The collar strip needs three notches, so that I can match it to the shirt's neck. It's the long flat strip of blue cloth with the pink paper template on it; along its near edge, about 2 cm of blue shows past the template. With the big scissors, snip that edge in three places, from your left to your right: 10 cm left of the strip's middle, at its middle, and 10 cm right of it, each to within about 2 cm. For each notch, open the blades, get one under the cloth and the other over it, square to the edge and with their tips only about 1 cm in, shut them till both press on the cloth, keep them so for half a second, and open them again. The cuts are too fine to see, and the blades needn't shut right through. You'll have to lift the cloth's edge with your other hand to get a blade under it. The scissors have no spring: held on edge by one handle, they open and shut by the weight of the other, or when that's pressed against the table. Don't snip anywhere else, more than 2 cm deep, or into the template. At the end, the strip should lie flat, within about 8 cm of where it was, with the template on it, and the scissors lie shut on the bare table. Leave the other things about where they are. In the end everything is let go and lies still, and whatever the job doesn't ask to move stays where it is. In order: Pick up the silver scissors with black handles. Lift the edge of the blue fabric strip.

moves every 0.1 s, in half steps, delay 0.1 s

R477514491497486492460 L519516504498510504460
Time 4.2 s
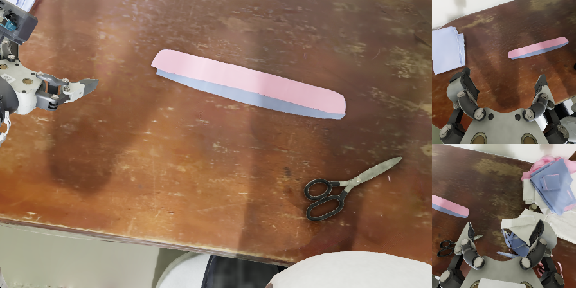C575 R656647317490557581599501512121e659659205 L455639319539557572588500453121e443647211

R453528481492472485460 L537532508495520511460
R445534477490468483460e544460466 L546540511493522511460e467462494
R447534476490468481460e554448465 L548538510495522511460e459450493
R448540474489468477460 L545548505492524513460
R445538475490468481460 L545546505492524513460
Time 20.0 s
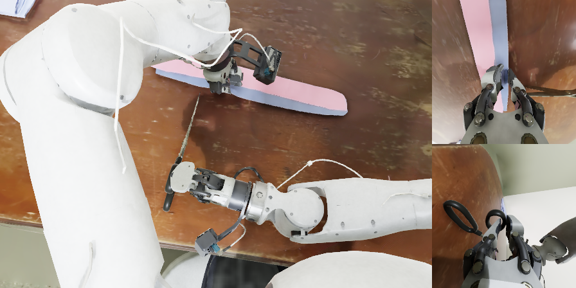C575 R494685282403504525501402518010e624643264 L525701333530595492475500403008e474589290

R510492535492510501491
R513494541496506500491
R512496535
R512500529
R505508511506502497491
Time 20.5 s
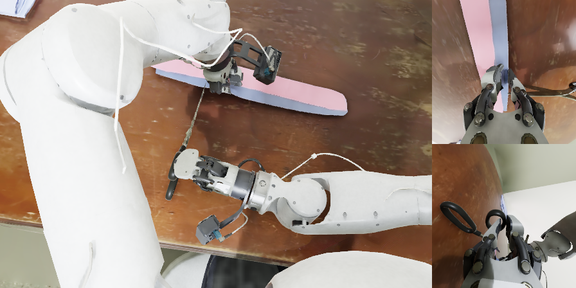C575 R496683288404504529502402521010e625642264 L525701333530595492475500403008e474589290

R502516500512502497491
R499518492512500497491
R499514492
R499510494504500498491
R499512494506500497491
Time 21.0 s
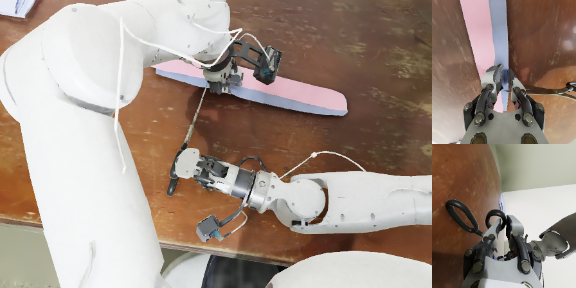C575 R496686289405503530501401514010e624643264 L525701333530595492475500403008e474589290

R499514492506500497491
R499516492506500497491
R499512492506498497491
R500508496
R500504498
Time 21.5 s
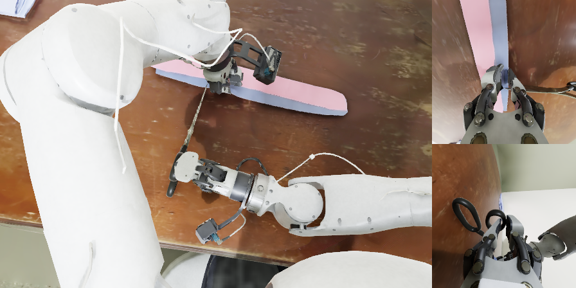C575 R496688288405504530499400509010e623643264 L525701333530595492475500403008e474589290

hold
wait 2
R500506496504500498491
R499510494506500497491
R497512494506500497491
R498512496506500497491
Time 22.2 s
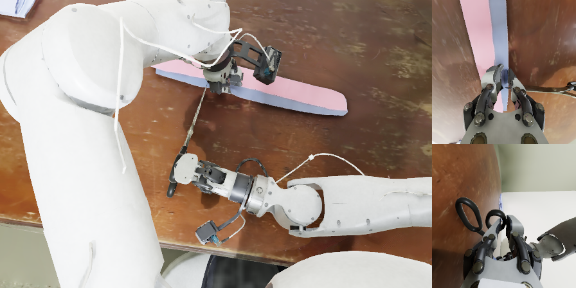C575 R495689287405504529498400506010e622643264 L525701333530595492475500403008e474589290

R500510496
R502508498
R502508498
R502506498
R502506498
R502506498
R502506498
R500506498
R500506498
R500506498
R502504498
R502504498
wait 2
R502500500
R502496500
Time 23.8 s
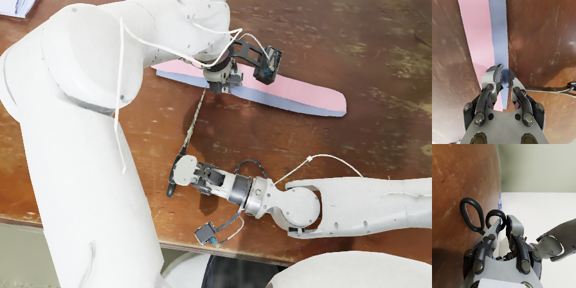C575 R495690287405504530497400503010e621644264 L525701333530595492475500403008e474589290

R502494500
R502492502
R503474506489500505491
R501458510477500509491
R492460483487502508491
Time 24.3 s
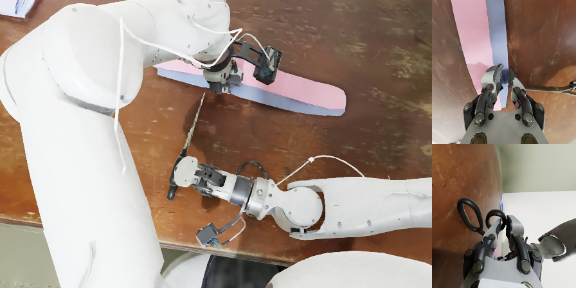C575 R495689286404505529497400508010e623643264 L525701333530595492475500403008e474589290

R484468452
R485478458
R516482470498496504491
R550482480500496504491
R549484486
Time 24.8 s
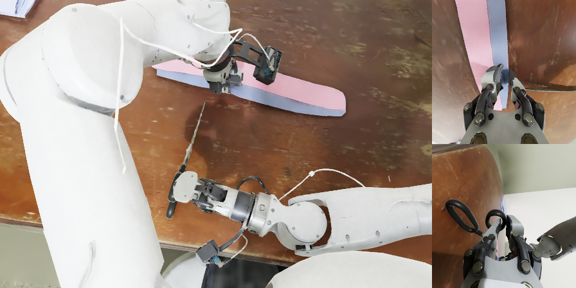C575 R497686276404505528499401515010e626643263 L525701333530595492475500403008e474589290

R554486493500498502491e555492489
R564484492e565488486
R566484498500500504491
R564484498500498504491
R568484498
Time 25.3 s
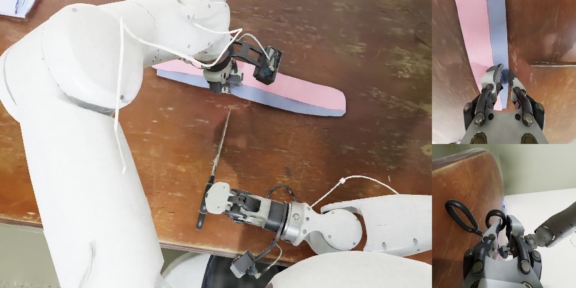C575 R512685272403506525498401516010e640640261 L525701333530595492475500403008e474589290

R564486498500498504491
R550486526497498504491
R535486554495500505491
R520484552
R510484547e510494497
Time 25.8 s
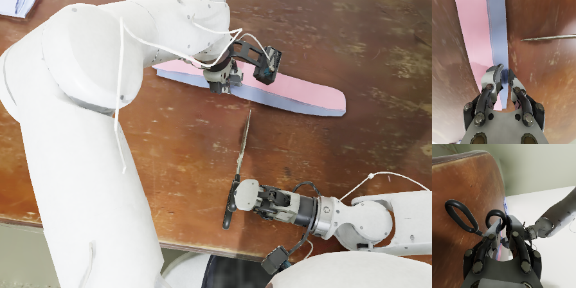C575 R524685273402505521499402521010e650635258 L525701333530595492475500403008e474589290

R505484544500502504491e506498497
R508484545
R503486528
R500494516508502501491
R499500506512502501491
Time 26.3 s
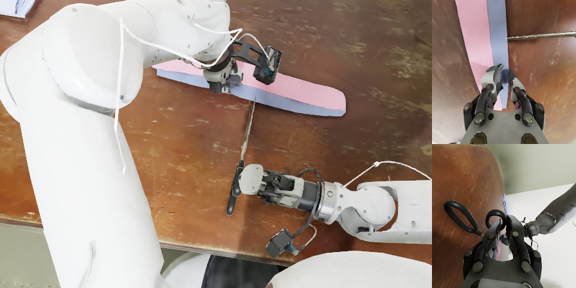C575 R526685281403505522499402521010e651635258 L525701333530595492475500403008e474589290

R496500500512500501491
R494494501508500503491
R495494505506500503491
R494496503508500501491
R496498500510500501491
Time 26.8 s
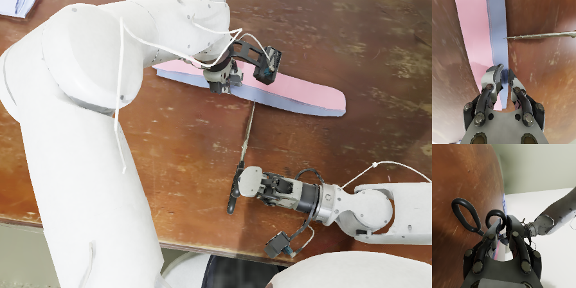C575 R526688280403505523498401514010e650636258 L525701333530595492475500403008e474589290

R496498500510500501491
R496496502506500501491
R497492504
R497492504
R497492504
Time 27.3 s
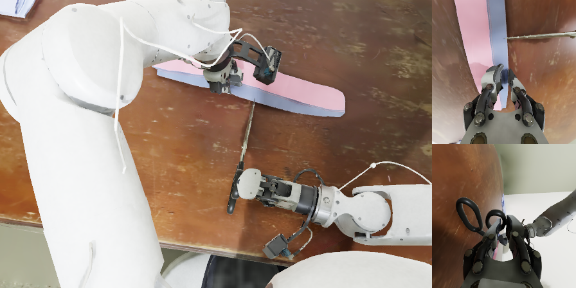C575 R526689280403505523497401510010e650636258 L525701333530595492475500403008e474589290

R497490504
R498492504
R498492504
R498494504
R498494502
R498496502
hold
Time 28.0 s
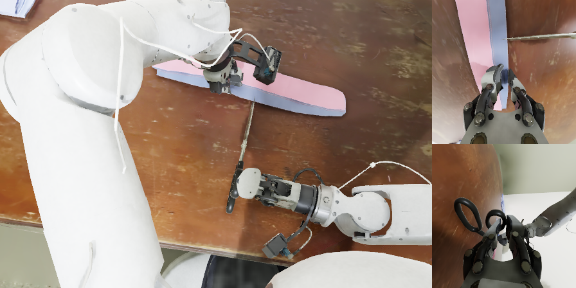C575 R526688280403505523497400509010e649637258 L525701333530595492475500403008e474589290

hold
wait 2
R500504498504500500491
R500510496508500499491
R502514496506500499491
R501514494504500500491
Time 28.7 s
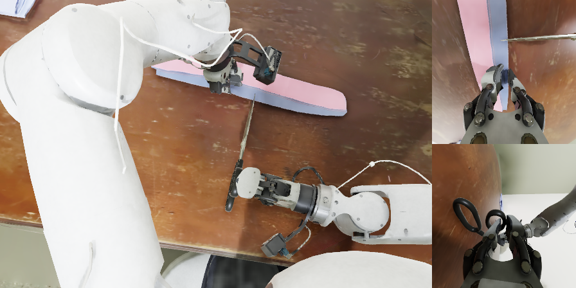C575 R525688280403504523498400506010e649637258 L525701333530595492475500403008e474589290

R501512494504500498491
R500510496
R500508496
R502508496
R502508498
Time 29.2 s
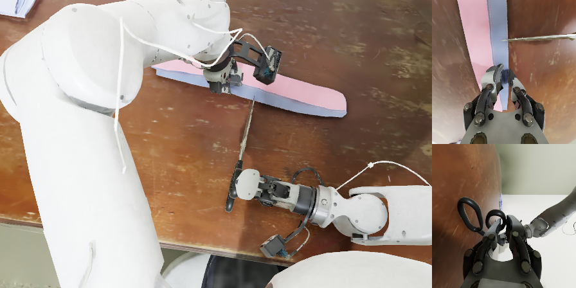C575 R525690280403503523497400503010e648638258 L525701333530595492475500403008e474589290

R502508498
R502506496
R502506496
R502506498
R502504498
R502504498
R502504498
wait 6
R500498498
R500496498
R500488502494500501491
R503482506490500503491
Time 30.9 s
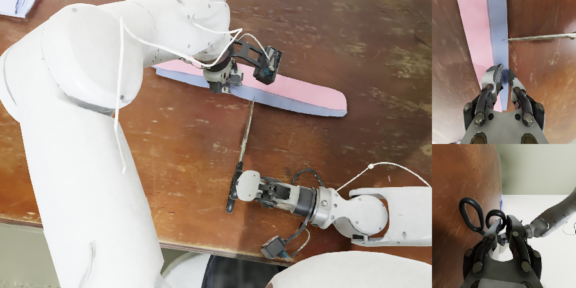C575 R526690279403504523497400504010e649637258 L525701333530595492475500403008e474589290

R516468514485500506491
R527456523477500507491
R547462519485500506491
R562472511495498505491
R571484503
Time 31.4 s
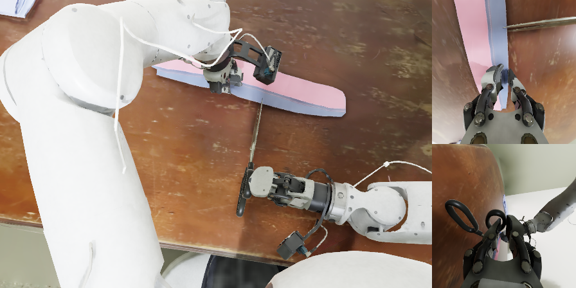C575 R533685279402505520499402520010e656632256 L525701333530595492475500403008e474589290

R567484504502498502491e550482462
R541486505e533492472
R533486508
R532486500
R534488502502498504491
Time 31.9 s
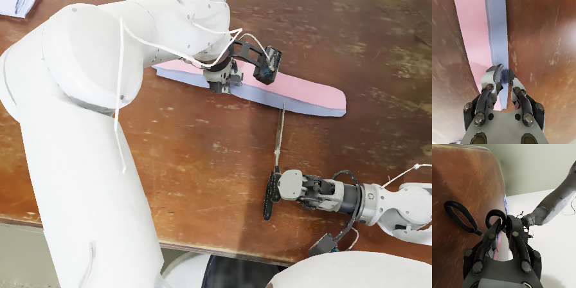C575 R545685278402505518498402521010e665629250 L525701333530595492475500403008e474589290

R527488505
R516488512
R505494507508502501491
R498500504510502501491e501512492
R496502502508502501491e501514490
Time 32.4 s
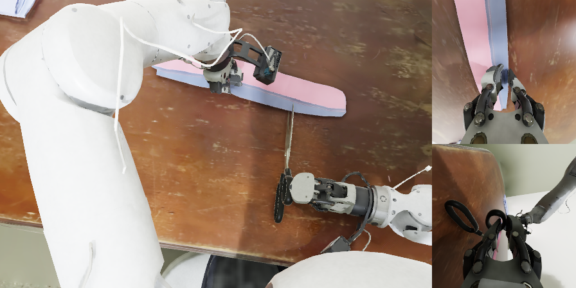C575 R551686276401505516498402519010e668628247 L525701333530595492475500403008e474589290

R497500506508502501491
R497498506508502501491
R497498506508502503491
R495498505508500503491
R495494505506500501491
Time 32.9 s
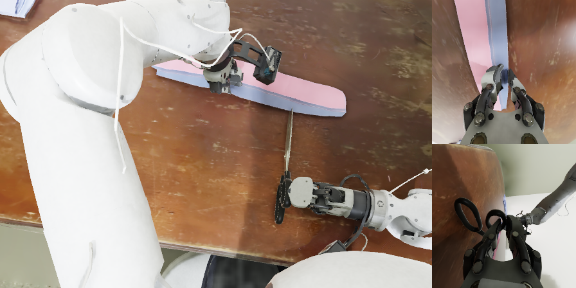C575 R551689275402505517497401514010e667630245 L525701333530595492475500403008e474589290

R495490507e501506494
R497488508e501506494
R497486508
R497488508
R497488508
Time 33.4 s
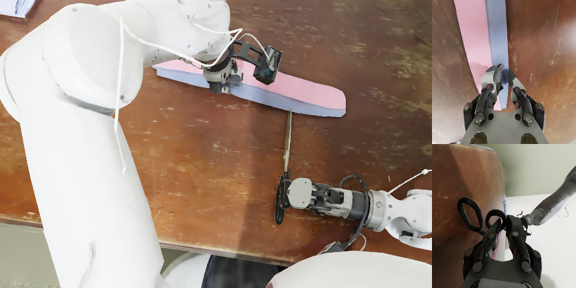C575 R551689275402505517497401513010e667631244 L525701333530595492475500403008e474589290

R497488508
R498492504
R498494502
hold
hold
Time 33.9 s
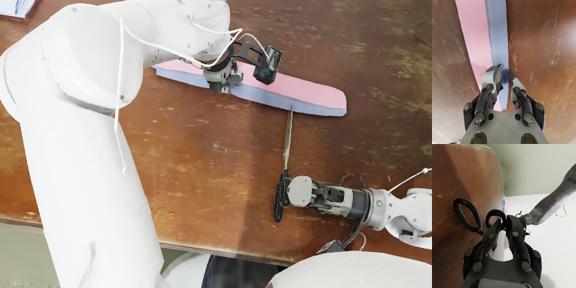C575 R551688276402504517498401512010e667631244 L525701333530595492475500403008e474589290

hold
hold
hold
R498504500504500500491
R498510498506500499491
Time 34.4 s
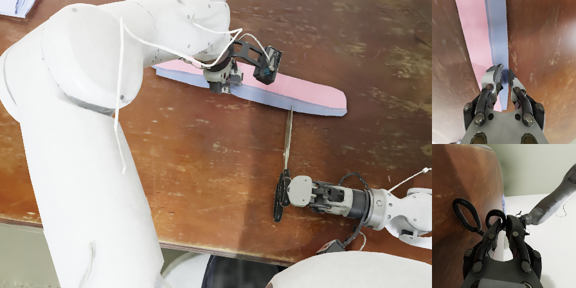C575 R550688276402504517498401511010e667631244 L525701333530595492475500403008e474589290

R498514496506502499491
R497514494506502499491
R497510494
R497510494504500498491
R500508496e503512488
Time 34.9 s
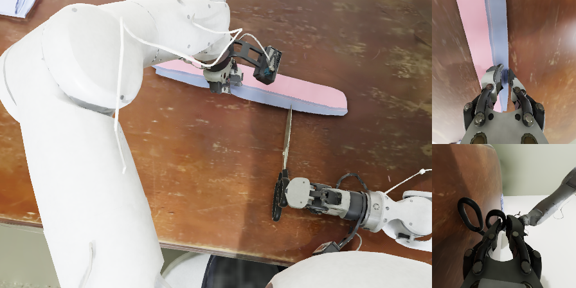C575 R550689275402503518497400505010e667633244 L525701333530595492475500403008e474589290

R500508498e502512486
R502508498
R504508498
R504508498
R504508498
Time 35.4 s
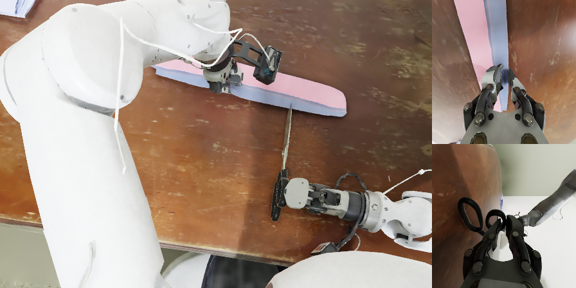C575 R550690275402503518497400504010e667634243 L525701333530595492475500403008e474589290

R502506498
R502506498
R502506498
R502504498
R502504500
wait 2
R500500500498500500491
R500496498
R500490500494498501491
R500484504490498503491
R500468504484500504491
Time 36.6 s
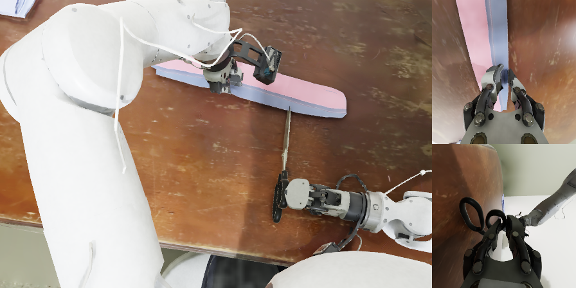C575 R550690275402504518497400508010e667634242 L525701333530595492475500403008e474589290

R498454504477500507491 Le512490503
R491460475491500507491 Le514488502
R485478445506500501491
R488484455e509508477
R480484470509500495491e506506483
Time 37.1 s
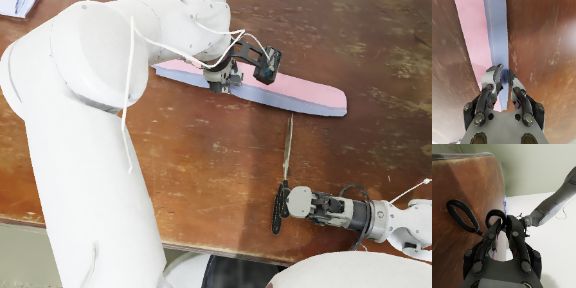C575 R549686269402506517497401517010e670631241 L525701333530595492475500403008e475588290

R469484474518502486491
R459480475518500480491
R456482487515500474491
R462482501507502471491 L500506502e514494502
R466482504499502472491 L500512500e517498504
